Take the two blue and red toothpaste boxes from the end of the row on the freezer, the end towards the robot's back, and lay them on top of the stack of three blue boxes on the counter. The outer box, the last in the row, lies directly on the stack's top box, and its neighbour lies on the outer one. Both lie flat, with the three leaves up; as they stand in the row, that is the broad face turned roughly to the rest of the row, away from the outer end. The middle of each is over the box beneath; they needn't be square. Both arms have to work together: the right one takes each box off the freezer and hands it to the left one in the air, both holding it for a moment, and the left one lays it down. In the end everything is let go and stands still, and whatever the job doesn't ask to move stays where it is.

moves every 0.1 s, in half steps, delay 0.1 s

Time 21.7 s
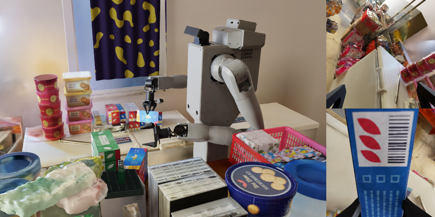C521 R475709769495595469444472422038e569672844 L469699659401514494485424563089e631706672

R477484440493488506490e434482518
R473484422492484505490e417480518
R479484454496490505490
R472480455498492506490
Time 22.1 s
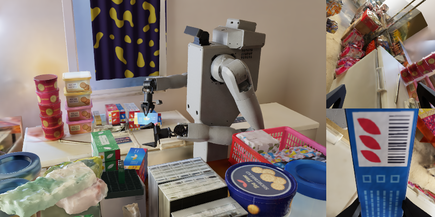C521 R473708757496593464451467419038e558671845 L469699659401514494485424563089e631706672

R475484442494490504490
R473484422492484505490
R469478450493490508490
R469478452495492509490
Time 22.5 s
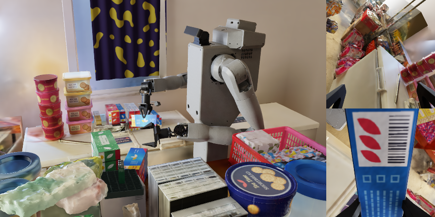C521 R470707746497592461457463417038e548672843 L469699659401514494485424563089e631706672

R473484441495490507490e439510480
R475484423492486505490e431518468
R472478449493490506490
R466476449493490508490
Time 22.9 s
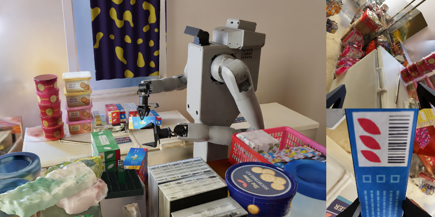C521 R467707735498591458464460416038e538675839 L469699659401514494485424563089e631706672

R472482436493488506490
R475482423492486505490
R478478445492492505490
R471476447492492505490
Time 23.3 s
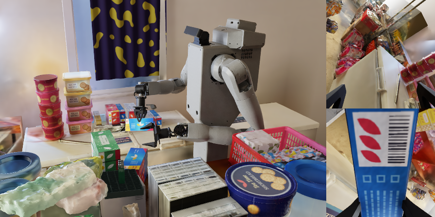C521 R463705724500589455472457415038e530680831 L469699659401514494485424563089e631706672

R473484439493488506490
R473482422492486505490
R480480444492492504490
R475476446492492505490
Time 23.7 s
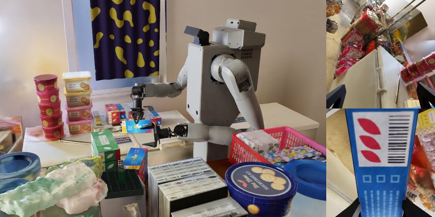C521 R459704712501588452479453414038e522685822 L469699659401514494485424563089e631706672

R475482440492488505490e456508458
R473482422490486505490e450512445
R480482444492490504490
R478476445492492505490
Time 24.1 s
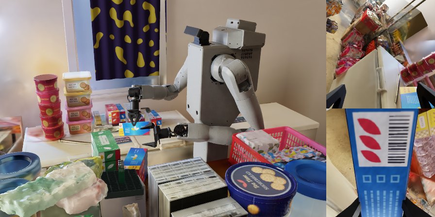C521 R456703701503586449486450415038e515687814 L469699659401514494485424563089e631706672

R476480438492488505490
R475482423490486505490
R483482443490492503490
R483478443490492503490
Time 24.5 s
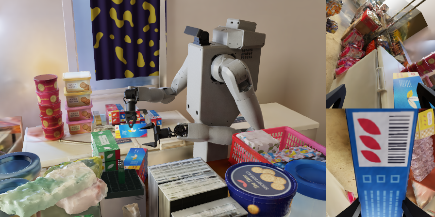C521 R452702690505584446494446416038e509690804 L469699659401514494485424563089e631706672

R479482437492488505490e462500452
R473480422492486505490e456500439
R480478444492490504490
R480474444490490503490
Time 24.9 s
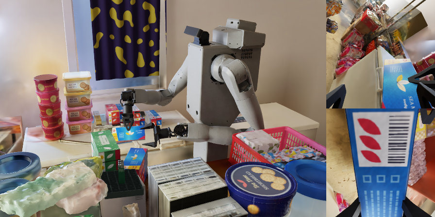C521 R449701679507583444501444417038e504691794 L469699659401514494485424563089e631706672

R479480435490488503490
R478482426490488503490
R485480441490492503490
R489476449490492503490
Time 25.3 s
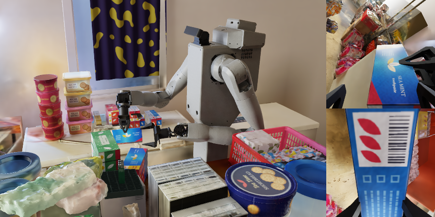C521 R446700668510581442508441420038e499691785 L469699659401514494485424563089e631706672

R485484458492492504490e472484479
R487486461493492502490e468480482
R486480469493496502490
R489478472493496502490
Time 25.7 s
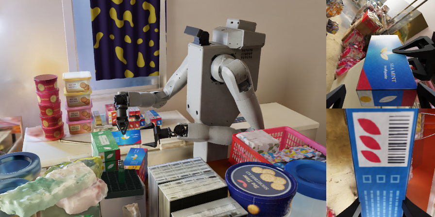C521 R444700661512579440512439422038e495689780 L469699658401514493485424563089e631706672

R493482474495496502490
R496486477496496500490e478482496
R497486480496496500490e476480502
R489482483495498502490
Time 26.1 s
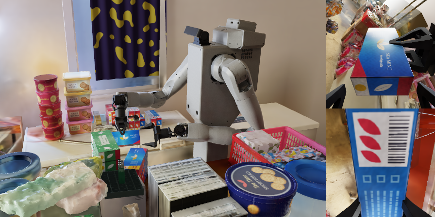C521 R444699656513578439515438423038e493688777 L469699658401514493485424563089e631706672

R483482487495500502490
R491486490
R498486493e485486507
R500486494e485486507
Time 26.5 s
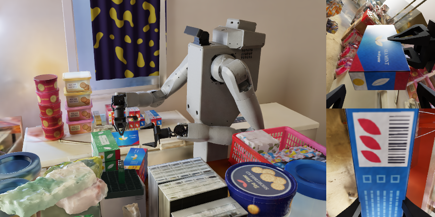C521 R442699655513578439516437424038e490686777 L469699658401514493485424563089e631706672

R494484498
R490486503
R494486500
R496490499
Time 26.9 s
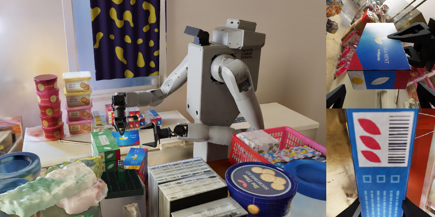C521 R442698654513577438517437424038e489685777 L469699658401514493485424563089e631706672

R501494498
R501496498
hold
hold
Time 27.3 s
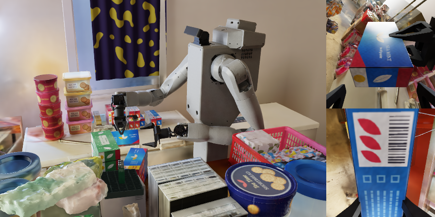C521 R442697654513577438516436425038e489685778 L469699658401514493485424563089e631706672

hold
L484500498
L464498493497502501500
L450496490
L451492488
L459494489
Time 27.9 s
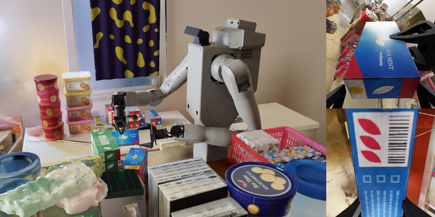C521 R442697654513577437516436425038e489685778 L463699658401514495486425565089e625708670

L475496493
L481498495
L481498495e480506486
L479498494e478506483
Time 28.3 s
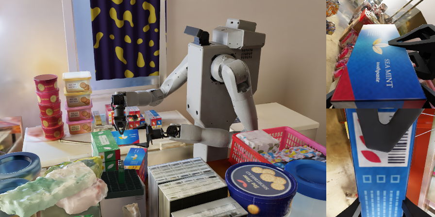C521 R442697654513577437516436425038e489685778 L458699657401513495487425564089e620709669

L480496491
L484498492
L485500494
L485498494
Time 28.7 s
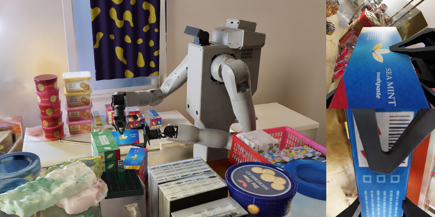C521 R442697654513577437516436425038e489685778 L454699656401513495487425564089e616710668

L489498496
L493498495500500500460
L497498497500500500460e499500491
L498496499499500502460
